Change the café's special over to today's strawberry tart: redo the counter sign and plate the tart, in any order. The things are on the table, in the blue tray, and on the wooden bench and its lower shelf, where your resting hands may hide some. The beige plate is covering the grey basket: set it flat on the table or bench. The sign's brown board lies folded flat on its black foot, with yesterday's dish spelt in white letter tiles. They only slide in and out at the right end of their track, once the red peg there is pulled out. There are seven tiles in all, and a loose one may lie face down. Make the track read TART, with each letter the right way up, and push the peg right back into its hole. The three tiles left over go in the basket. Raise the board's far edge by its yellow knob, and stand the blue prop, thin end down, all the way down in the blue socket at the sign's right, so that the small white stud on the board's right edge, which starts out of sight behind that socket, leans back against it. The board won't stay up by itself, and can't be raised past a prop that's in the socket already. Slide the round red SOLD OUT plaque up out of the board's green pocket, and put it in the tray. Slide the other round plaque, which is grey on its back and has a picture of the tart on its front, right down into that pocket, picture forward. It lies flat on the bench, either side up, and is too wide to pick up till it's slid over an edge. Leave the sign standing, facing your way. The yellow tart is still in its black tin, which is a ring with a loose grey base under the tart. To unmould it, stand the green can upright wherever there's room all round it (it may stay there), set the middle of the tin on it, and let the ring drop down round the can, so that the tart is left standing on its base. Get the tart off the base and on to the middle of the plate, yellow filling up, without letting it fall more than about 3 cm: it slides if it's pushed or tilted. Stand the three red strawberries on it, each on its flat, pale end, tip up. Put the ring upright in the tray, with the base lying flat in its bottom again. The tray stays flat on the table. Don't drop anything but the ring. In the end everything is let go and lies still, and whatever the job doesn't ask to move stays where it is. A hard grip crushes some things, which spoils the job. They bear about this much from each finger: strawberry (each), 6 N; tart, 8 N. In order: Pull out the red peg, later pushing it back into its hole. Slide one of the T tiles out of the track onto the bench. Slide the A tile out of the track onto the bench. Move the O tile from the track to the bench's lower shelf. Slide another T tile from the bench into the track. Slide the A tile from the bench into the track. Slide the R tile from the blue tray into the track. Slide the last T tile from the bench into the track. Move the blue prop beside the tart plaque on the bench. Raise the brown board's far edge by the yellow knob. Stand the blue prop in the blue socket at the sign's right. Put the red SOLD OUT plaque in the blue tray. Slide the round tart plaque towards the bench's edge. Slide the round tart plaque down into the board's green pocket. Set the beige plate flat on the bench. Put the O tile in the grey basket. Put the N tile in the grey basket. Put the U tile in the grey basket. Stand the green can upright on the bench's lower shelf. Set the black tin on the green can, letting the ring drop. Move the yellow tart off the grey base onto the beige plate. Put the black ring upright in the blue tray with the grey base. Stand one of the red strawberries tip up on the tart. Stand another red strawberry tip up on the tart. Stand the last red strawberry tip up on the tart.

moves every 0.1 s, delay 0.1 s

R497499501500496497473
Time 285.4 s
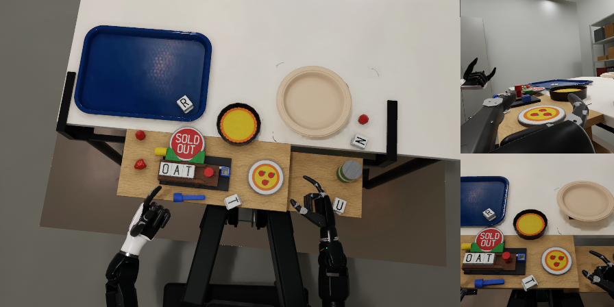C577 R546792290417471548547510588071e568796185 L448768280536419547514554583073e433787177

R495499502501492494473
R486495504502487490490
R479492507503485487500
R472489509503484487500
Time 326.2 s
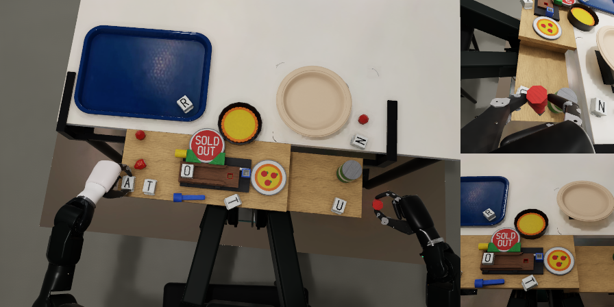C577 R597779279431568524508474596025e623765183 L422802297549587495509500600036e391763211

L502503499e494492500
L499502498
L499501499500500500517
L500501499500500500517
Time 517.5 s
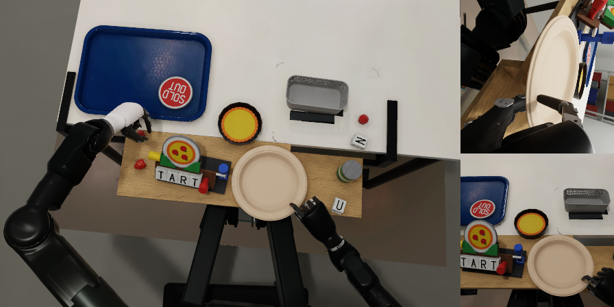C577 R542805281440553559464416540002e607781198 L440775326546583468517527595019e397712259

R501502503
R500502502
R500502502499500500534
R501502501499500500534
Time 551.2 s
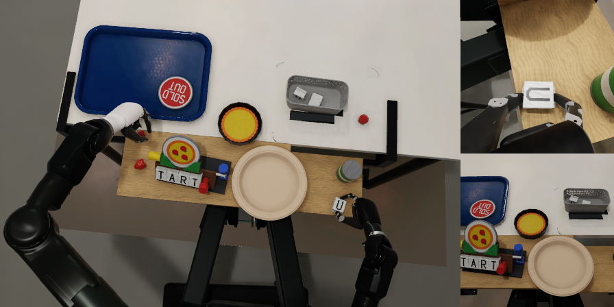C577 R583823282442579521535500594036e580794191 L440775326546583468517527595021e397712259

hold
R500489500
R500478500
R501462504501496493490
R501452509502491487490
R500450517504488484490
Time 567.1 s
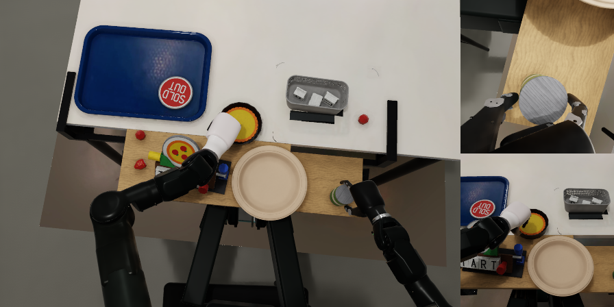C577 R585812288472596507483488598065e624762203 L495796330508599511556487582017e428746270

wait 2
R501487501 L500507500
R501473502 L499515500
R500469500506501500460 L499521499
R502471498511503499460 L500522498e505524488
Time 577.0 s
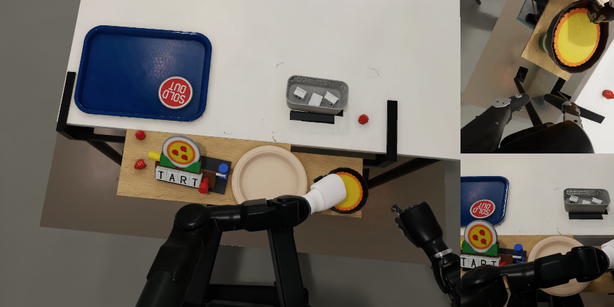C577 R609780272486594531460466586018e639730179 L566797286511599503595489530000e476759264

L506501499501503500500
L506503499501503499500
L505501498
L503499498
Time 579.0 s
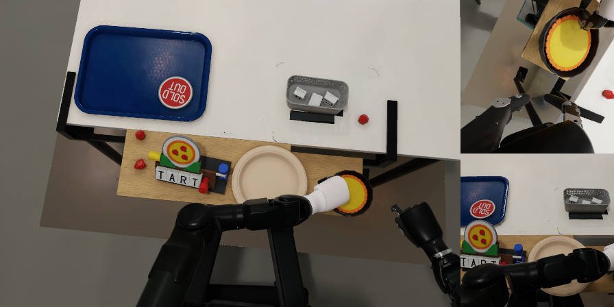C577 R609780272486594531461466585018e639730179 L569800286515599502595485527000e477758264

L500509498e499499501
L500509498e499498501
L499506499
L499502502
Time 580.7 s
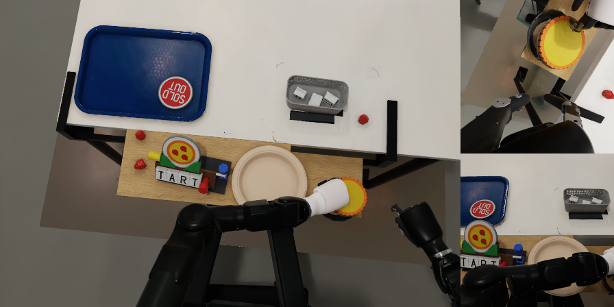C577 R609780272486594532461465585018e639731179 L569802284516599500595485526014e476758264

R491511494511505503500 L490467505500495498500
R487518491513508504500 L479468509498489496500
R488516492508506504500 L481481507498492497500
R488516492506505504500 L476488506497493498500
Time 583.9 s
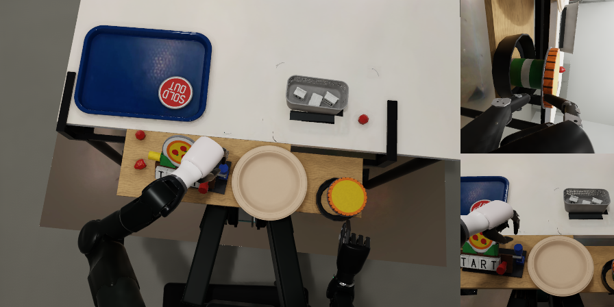C577 R584808269508527596501404527018e573793169 L490765303541591494550483585014e417760255

L467496507497492499500
L460494509496490498500
Re491502501 L470497507497493499500
Re490502501 L473498507498493499500
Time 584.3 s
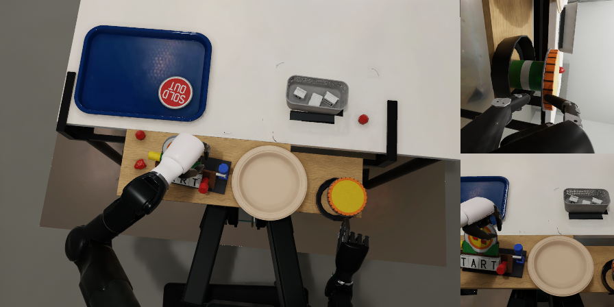C577 R583808270508526596502404526018e572793170 L479762305544589494541485590014e410758252

L475498505497493499500
R498501500 L474498506497492499500
L477499505498493499500
L482500504498495499500
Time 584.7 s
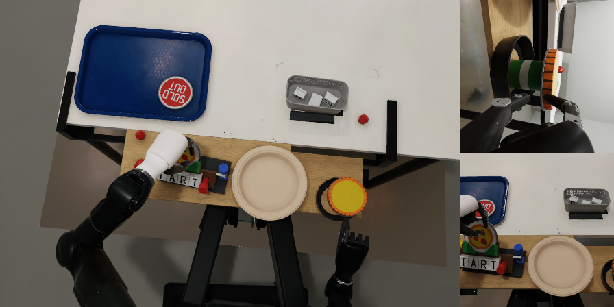C577 R583808270509526596502403526018e570794171 L470761307547588495533488594014e406756249

L485500503498496499500
L489500502499497500500
L491501502499496500500
Re493501501 L491503502499496499500
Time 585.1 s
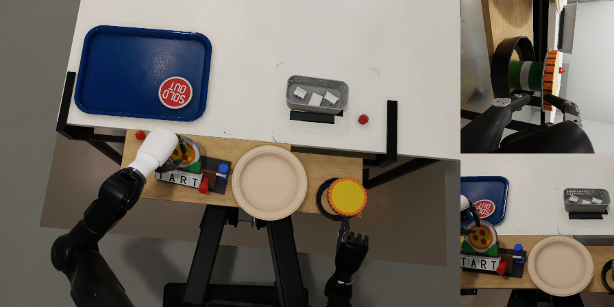C577 R583808270508526596502404526018e569794171 L466761308548587496528489595014e404755247

Re492501502 L491503502498496499500
L490504502498495499500
L492503502499495499500
L494503501
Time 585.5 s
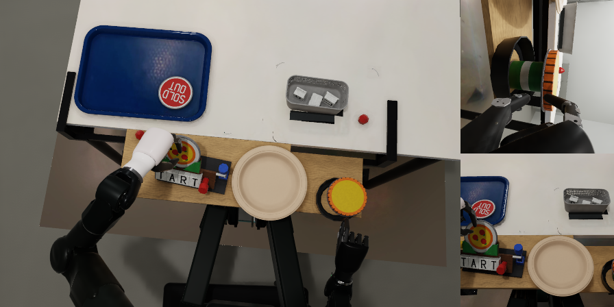C577 R583808270508526596502404526018e568794171 L463762309551586496522491597014e403756246

L496501501
L498500501
L498500501
L498500501
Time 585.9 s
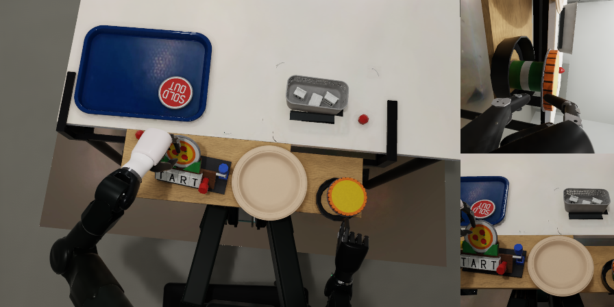C577 R583808270508526596502404526018e568794171 L463762309551586496521492597014e403756246

L498501501
hold
hold
hold
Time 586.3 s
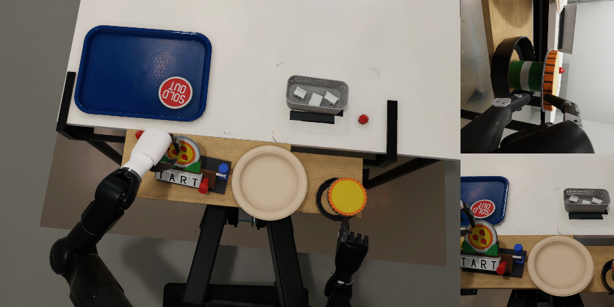C577 R583808270508526596502404526018e568794171 L462762309550586497521491597014e403756246

hold
R501500504
R503500508
R502500507
R502499508
R501500508
R501500508
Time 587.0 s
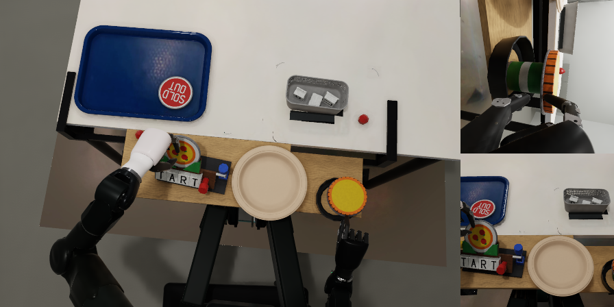C577 R583808272508527596502404526018e568794173 L462762309550586497521491597014e403756246

R502499508
R502499508
R502499508
R502499505
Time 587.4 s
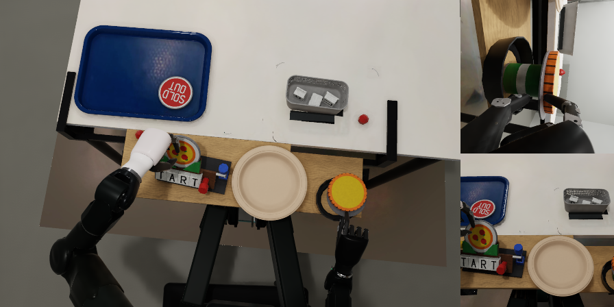C577 R583808275508527596502404526018e568795175 L462762309550586497521491597014e403756246

R502499502
R502500501
R502500501
hold
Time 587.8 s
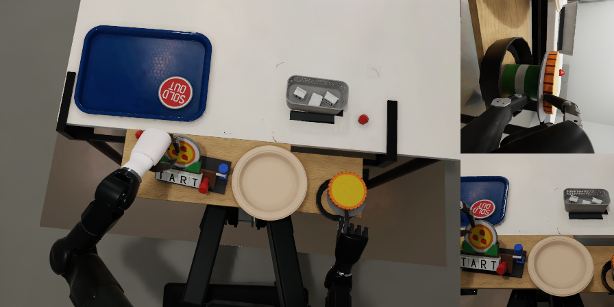C577 R583808276508526596502404526018e568795176 L462762309550586497521491597014e403756246

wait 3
R500498499
R500497498
R501498498500500500484
R500500499500500500484
hold
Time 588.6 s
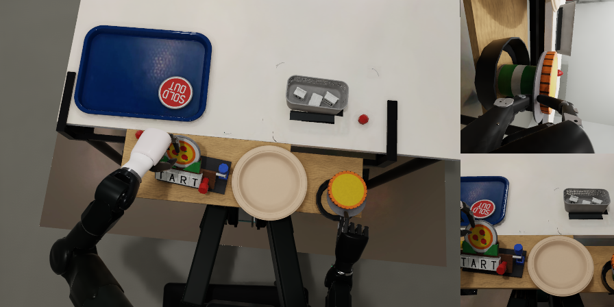C577 R583807276508526596502403526002e568795177 L462762309550586497521491597014e403756246

hold
hold
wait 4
R500497499
R499495500
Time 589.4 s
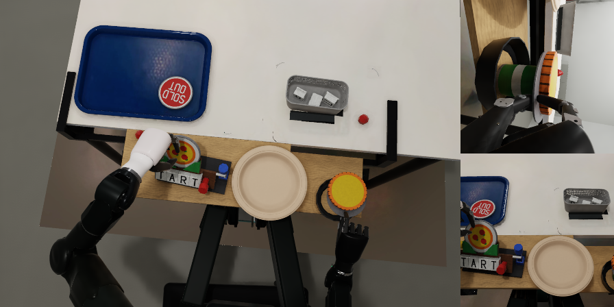C577 R583807276508526596502403526001e568795176 L462762309550586497521491597014e403756246

R500493500
R500491501
R500493501
R500496501
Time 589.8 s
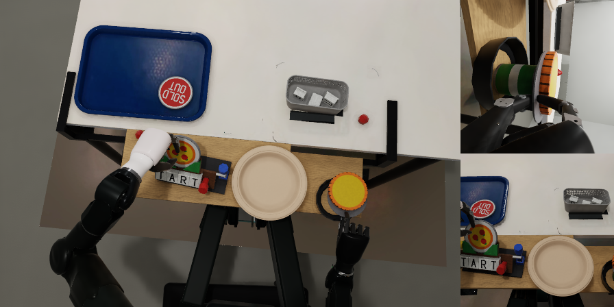C577 R583805276508526596502404526001e568795175 L462762309550586497521491597014e403756246

R500498501
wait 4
R498494500500499500500
R497489500500498500500
R490482500501495500500
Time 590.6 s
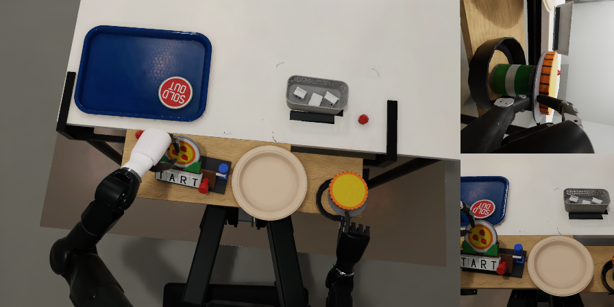C577 R583804276508526596502404526001e568795174 L462762309550586497521491597015e403756246

R484480499501493500500
R473481499501491500500
R466484499501490500500
R476492499500493500500
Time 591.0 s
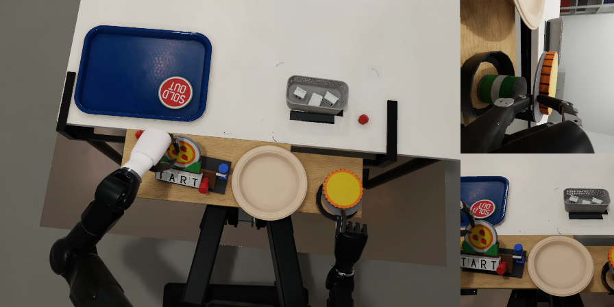C577 R576796276499525597500403525001e569794172 L462762309550586497521491597015e403756246

R475495499500494500500
R468496500500492501500
R474496500501494501500
R473498500501494501500
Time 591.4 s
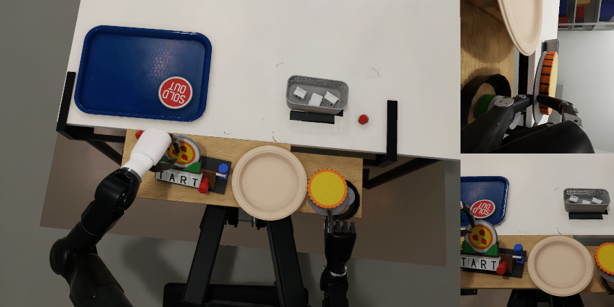C577 R567794276491525596497403525001e568794170 L462762309550586497521491597015e403756246

R467498501501492501500
R473498501501494501500
R473499500501494501500
R468500500501492501500e499501504
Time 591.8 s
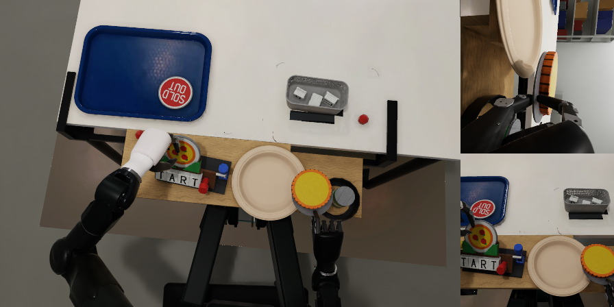C577 R557794276483525595495403525001e565794171 L462762309550586497521491597015e403756246

R474500500501493501500e501501504
R477500500501494500500
R478500501501494500500
R475501500501494500500
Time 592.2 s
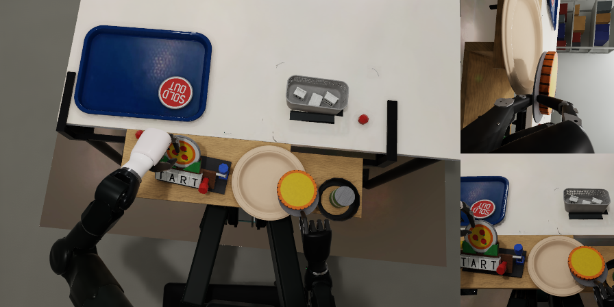C577 R548795276475525594494403524001e565794172 L462762309550586497521491597015e403756246

R483499501502496501500
R485499500502496501500
R486499500501495501500
R485500500501495501500
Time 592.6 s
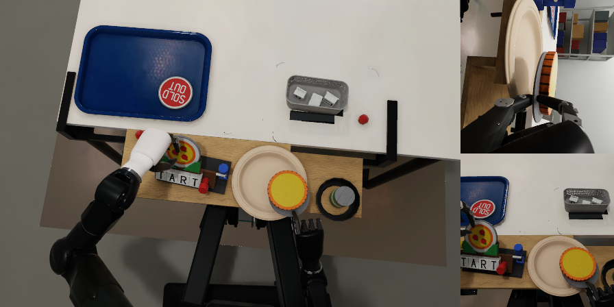C577 R542796276471524592492403523001e564795173 L462762309550586497521491597015e403756246

R487500501501496501500
R489500501501496500500
R490498500501497500500
R490498500501496501500
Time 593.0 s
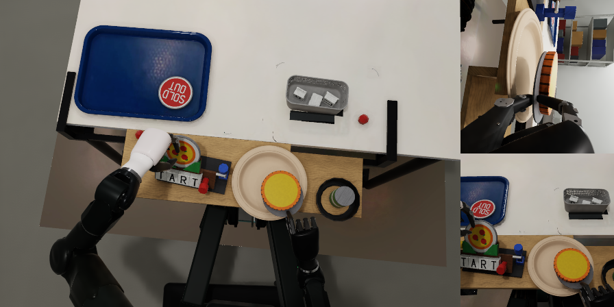C577 R538796276467524591492403523001e564795174 L462762309550586497521491597015e403756246

R490499499501495501500e507500505
R492499500501496501500e507500505
R496499500
hold
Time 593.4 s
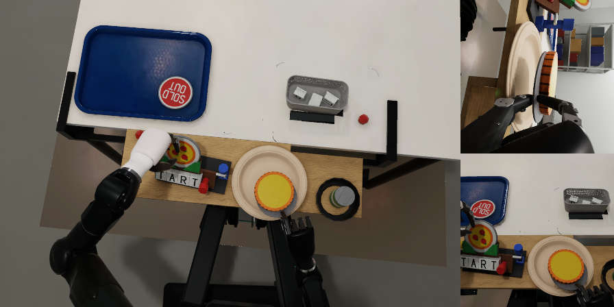C577 R535796276462524589491403522001e565795175 L462762309550586497521491597015e403756246

hold
hold
hold
hold
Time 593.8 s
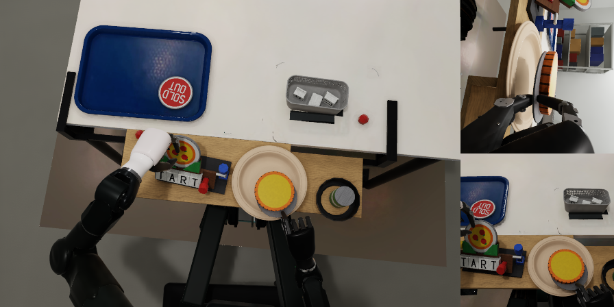C577 R535796276462523589491403522001e565795176 L462762309550586497521491597015e403756246

hold
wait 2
R500500501498500499500
R500501502496500498500
R500501503494500497500
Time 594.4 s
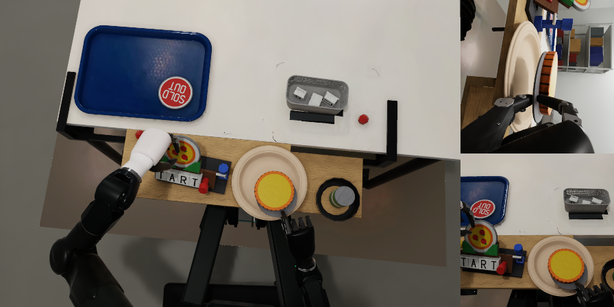C577 R535796277462525589491403523001e566795176 L462762309550586497521491597015e403756246

R500501503493500497500
R500501503493500497500
R500502503493500497500
R499501503492500497500
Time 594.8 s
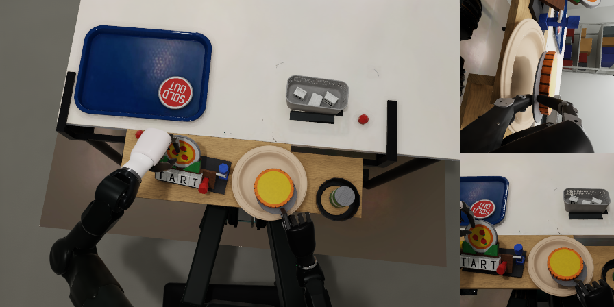C577 R535796278463533587487406531001e566795175 L462762309550586497521491597015e403756246

R499500503492500497500
R499499504494499498500
R499499505495499498500
R497500506494500498500
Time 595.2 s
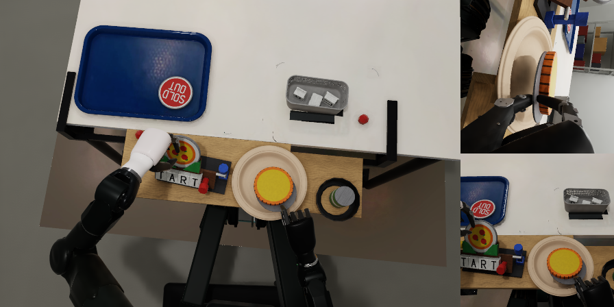C577 R535797280465544583484410541001e567795175 L462762309550586497521491597015e403756246

R496499507494500498500
R496498507495500498500
R496497507495499498500
R496498507495499498500e503501508
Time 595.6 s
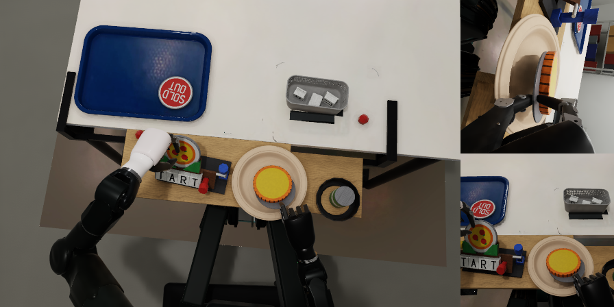C577 R534797282466551579482414547001e567795176 L462762309550586497521491597015e403756246

R497498507495500498500
R497497505496500498500
R499497504496500499500
R499497502496500499500
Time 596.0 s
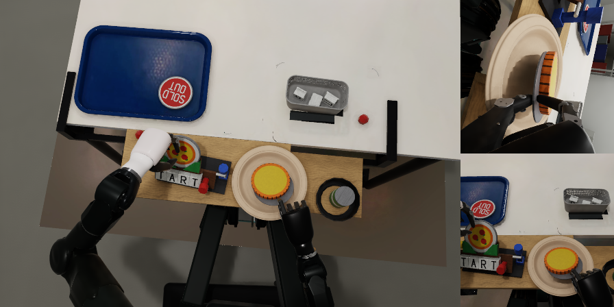C577 R533797284467556576480417553001e567795178 L462762309550586497521491597015e403756246

R499497501497500498500
R500497500497500498500
R500498501496500498500
R499498501496500499500
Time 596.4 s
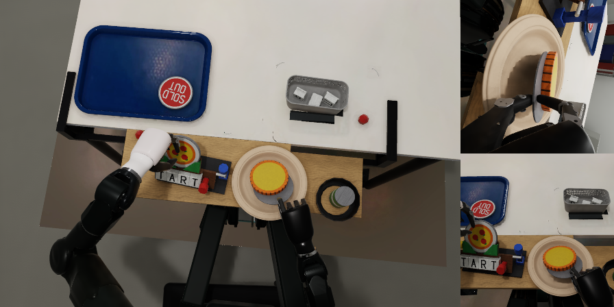C577 R533796285468561573479421557001e567795179 L462762309550586497521491597015e403756246

R499498501497500499500
R500499500496500498500
R500499500496500498500
R500498500
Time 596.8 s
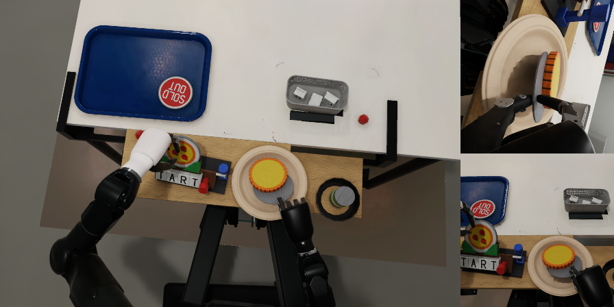C577 R533795285469565570477424561001e567796180 L462762309550586497521491597015e403756246

hold
hold
hold
R502501495
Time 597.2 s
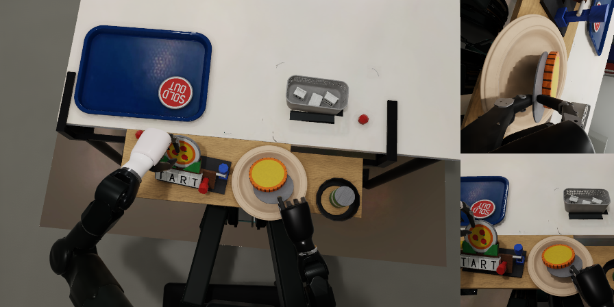C577 R533795285470565569477424561001e567796180 L462762309550586497521491597015e403756246

R504501490
R505501486
R506503483
R506502483
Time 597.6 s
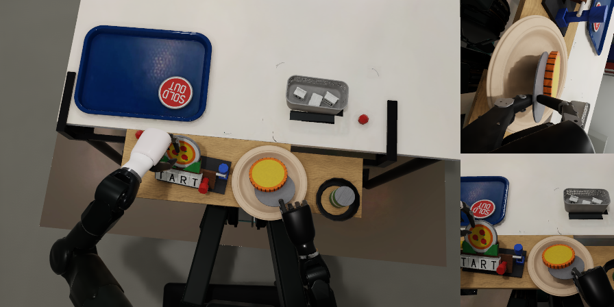C577 R534794282470565570477424561001e569795177 L462762309550586497521491597015e403756246

R505502483e511496484
R505502483e511495484
R506501483
R507501482
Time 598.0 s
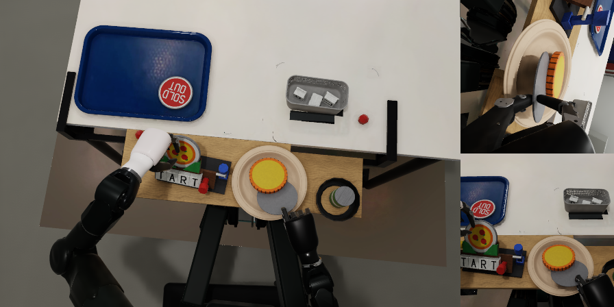C577 R535794276470565569477424561001e571794172 L462762309550586497521491597015e403756246

R506500481
R507501481
R507501481
R508501481
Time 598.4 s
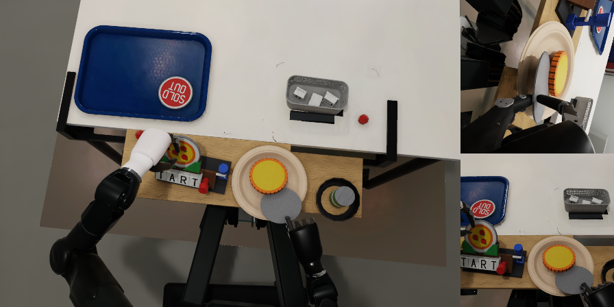C577 R538794270470565570477424561001e573792165 L462762309550586497521491597015e403756246

R508501482
R505501487
R504500489
R503498490
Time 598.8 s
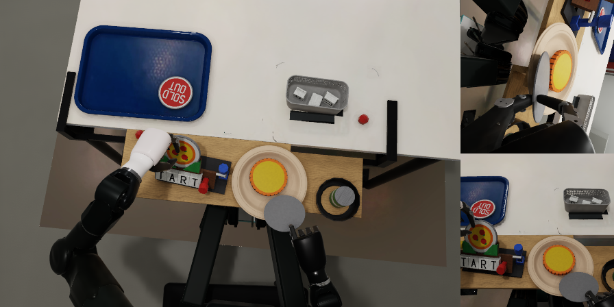C577 R540794265470565569477424561001e575789160 L462762309550586497521491597015e403756246

R504498490
R503499491
R503499492
R503498492
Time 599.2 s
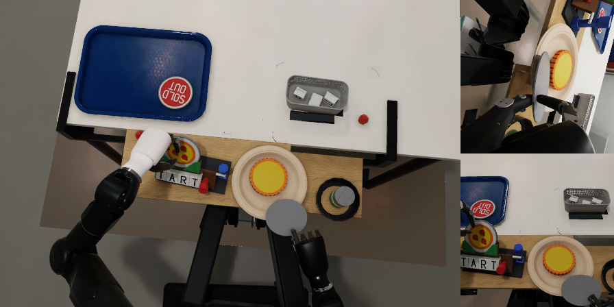C577 R541793262470565569477424561001e576788157 L462762309550586497521491597015e403756246

R503498492
R502498492
R501499495
R501500497
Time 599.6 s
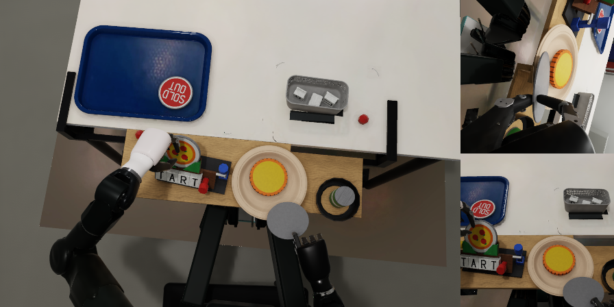C577 R542792260470565569477424561001e577787155 L462762309550586497521491597015e403756246

hold
hold
hold
hold
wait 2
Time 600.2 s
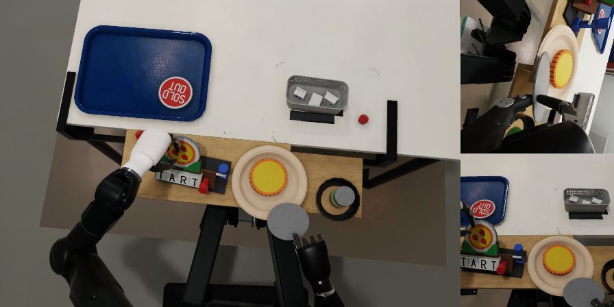C577 R542792259470566569477425561001e577786154 L462762309550586497521491597015e403756246

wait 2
R511497501500502500500 L508496498503504501500
R522493501500504500500 L517492496506508501500
R532491501500505499500 L528497493508509502500
R536491501500505498500 L535503491508508502500
R538491501499505498500 L542508487507509501500
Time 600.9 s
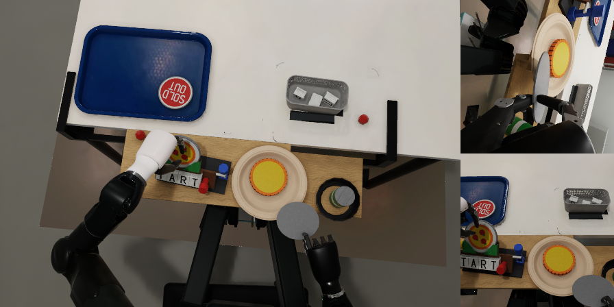C577 R552788260472564572481423561001e581785153 L469763307547588500529485594015e405758246

R525495501499503498500 L528504492504507499500
R525494501500503498500 L528505492503506499500
R530492502500504499500 L532508492505506500500e525519502
R538490502500505499500 L540511489505508500500e531524501
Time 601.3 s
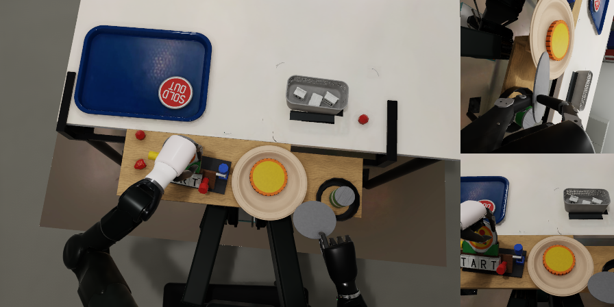C577 R561785260475565572482424562001e587782152 L478764305546589503535479591015e410762247

R525494501500503499500e520490500 L530508490502506499500
R526495501500503498500e521488499 L528510490502505500500
R531494501499503499500 L530511491505505501500
R540493502499504498500 L538514487505508501500
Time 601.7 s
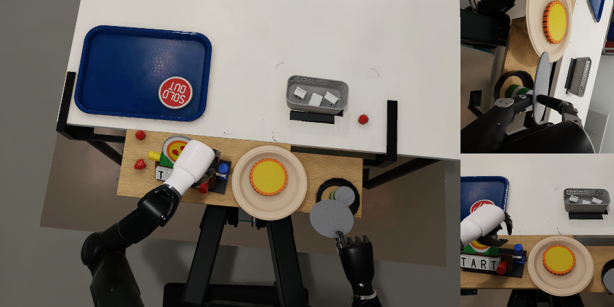C577 R571781260478564573485423563001e595778152 L488767303546589505541474587015e419768248

R527497501500503498500 L528509489502506500500e525518495
R526497501500503498500 L527510491502505500500e527518493
R531495501500504499500 L531512492503505500500
R539493502500504498500 L538516488503506500500
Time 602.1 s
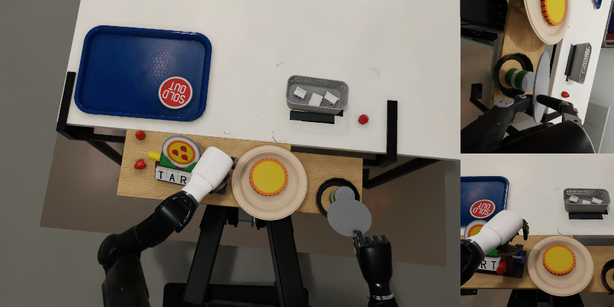C577 R583779261481564574487423563001e601774151 L499771299545589507548470583015e427774246

R525497501 L526511491502504500500
R525498501499503498500 L526511490502505500500
R530497501499503499500 L530512491504506500500
R538496501500504499500 L536516488504507500500e527515488
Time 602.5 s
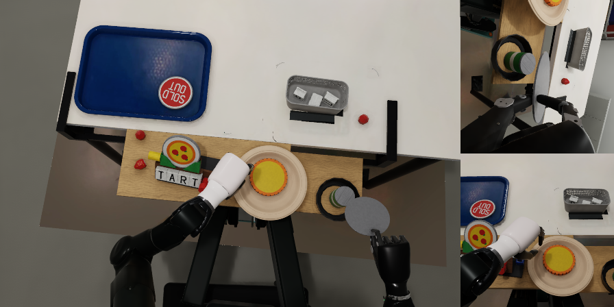C577 R594777261485564575489423563001e607770151 L509776297544589509553466578015e434777244

R526498501 L526512490502505500500e522512489
R525502501499503499500e511489501 L526512490502504500500
R530504501500503499500 L530513491504505500500
R538506501499505498500 L536518488504506501500
